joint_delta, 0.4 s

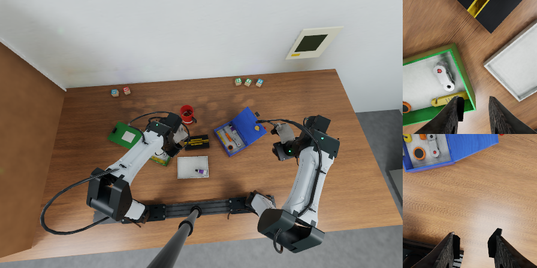R joints -34 74 71 -78 -9 -46, 210 -355 215, 21 4 -98, 21 -98 0, 39. L joints -29 99 72 -62 0 18, 272 100 108, 0 -1 -100, -72 -69 1, 31. Camera 55 -27 896, 34 -2 -94, -8 -100 -1

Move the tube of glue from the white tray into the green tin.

R500500500500500500499 L398498480514498603499
